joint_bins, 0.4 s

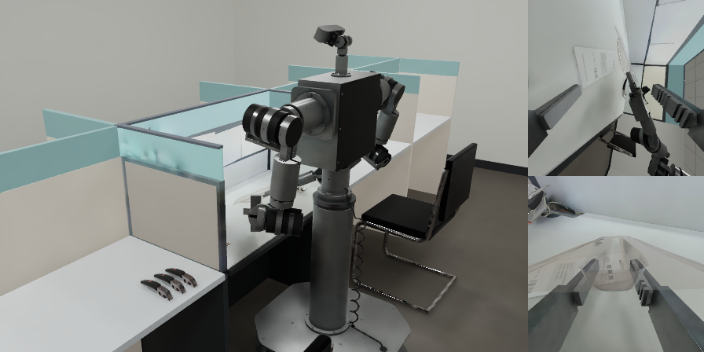R joints 109 -81 17 57 -70 -30 -69, 446 -167 62, 82 38 -44, 42 -91 0, 33. L joints 82 91 -31 -63 -29 -4 -68, 346 41 82, 55 -78 -30, 18 -25 95, 78. Camera -761 1504 906, 55 -76 -34, -81 -59 0

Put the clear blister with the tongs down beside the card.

128 127 127 126 125 128 131 255 128 128 128 128 128 128 128 254
